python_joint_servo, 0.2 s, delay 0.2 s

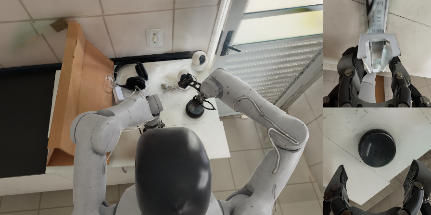R joints 33 -54 -29 -82 19 -5 66, 517 -174 114, 18 18 -97, 71 -70 0, 101. L joints 131 97 -117 -89 -119 36 -35, 375 40 43, -15 -6 -99, 36 -93 0, 41. Camera 3 6 1107, 44 0 -90, -4 -100 -2
right.servo_j([0.579, -0.943, -0.511, -1.435, 0.335, -0.079, 1.149])
right.gripper.move(0.101)
left.servo_j([2.292, 1.688, -2.050, -1.548, -2.074, 0.632, -0.614])
left.gripper.move(0.041)

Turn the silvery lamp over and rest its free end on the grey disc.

left.servo_j([2.141, 1.611, -2.088, -1.660, -2.077, 0.585, -0.606])
left.gripper.move(0.000)
